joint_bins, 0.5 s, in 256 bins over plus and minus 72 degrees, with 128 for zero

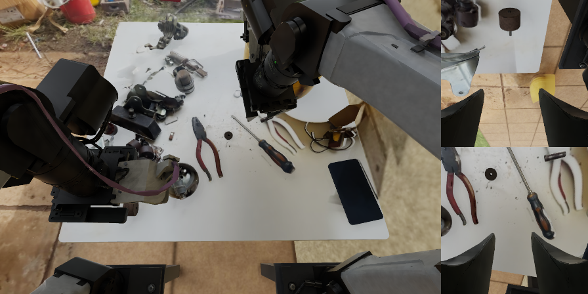R joints 25 95 84 -57 3 13, 323 -79 167, 38 11 -92, 21 -98 -3, 41. L joints -16 67 62 -86 0 75, 158 221 165, -1 1 -100, -100 1 1, 63. Camera 57 3 559, 43 0 -90, -1 -100 0

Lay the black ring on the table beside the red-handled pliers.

done
